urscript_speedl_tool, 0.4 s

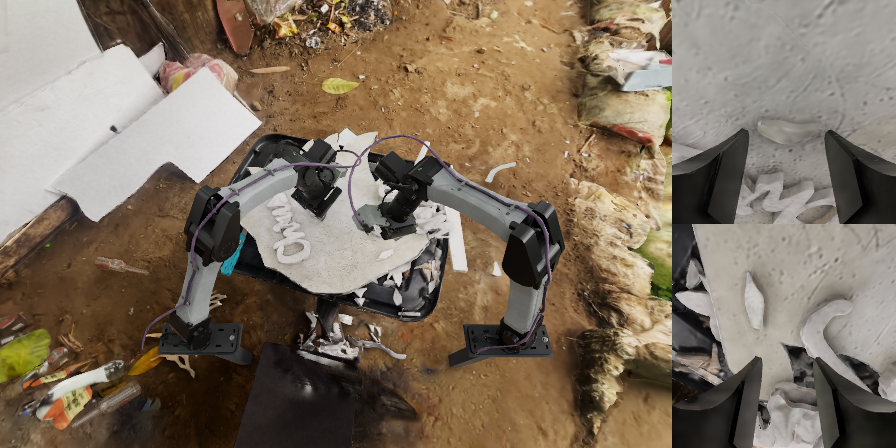R 130 847 411, -35 92 -16, -42 0 91, 42. L -85 909 511, 20 97 16, 75 -4 -66, 62. Camera 961, -2 89 46, 100 2 0

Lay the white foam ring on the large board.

speedl(in_tool([-0.030, 0.073, -0.028, -0.17, 0.11, 0.29]), a=5) # right
rq_move(107) # right
speedl(in_tool([-0.001, -0.012, -0.091, 0.01, 0.01, -0.01]), a=5) # left
rq_move(70) # left
